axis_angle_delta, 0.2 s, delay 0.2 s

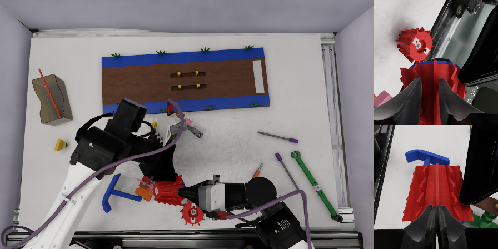R 221 -2 243, 0 99 -17, 100 0 1, 3. L 266 26 225, -24 -75 -61, -49 -45 75, 14. Camera 310 -6 841, 13 -1 -99, 0 -100 1

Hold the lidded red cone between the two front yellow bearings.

right position: 0.0 0.0 0.0; rotation: -0.18 0.96 -0.21 0.2; gripper: 0.0
left position: -0.5 -0.3 0.2; rotation: -0.53 -0.85 -0.03 2.2; gripper: 1.4
